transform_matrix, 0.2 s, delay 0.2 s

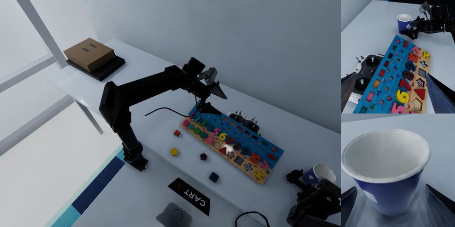R 338 -390 29, 93 -20 -31, -21 -98 0, 86. L 320 63 221, 12 -93 -35, -99 -14 3, 87. Camera -124 14 714, 49 32 -81, 56 -83 1
right matrix: 0.305 -0.213 0.928 0.338 -0.070 -0.977 -0.201 -0.390 0.950 -0.004 -0.313 0.029; gripper: 0.086
left matrix: 0.078 -0.990 0.121 0.320 -0.342 -0.141 -0.929 0.063 0.937 0.031 -0.349 0.221; gripper: 0.087

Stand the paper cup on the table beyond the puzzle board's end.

right matrix: 0.310 -0.205 0.928 0.276 -0.072 -0.979 -0.193 -0.376 0.948 -0.007 -0.318 0.064; gripper: 0.088
left matrix: 0.077 -0.989 0.123 0.320 -0.341 -0.142 -0.929 0.063 0.937 0.030 -0.349 0.221; gripper: 0.088
